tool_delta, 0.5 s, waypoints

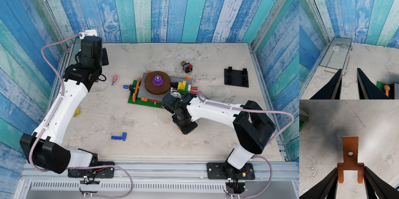R 147 899 360, 13 99 6, 57 -3 -82, 39. L -235 617 579, -22 45 87, 97 5 22, 22. Camera 949, -1 87 49, 100 2 0

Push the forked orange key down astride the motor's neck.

R529542420513502482461 L488546497473488515499
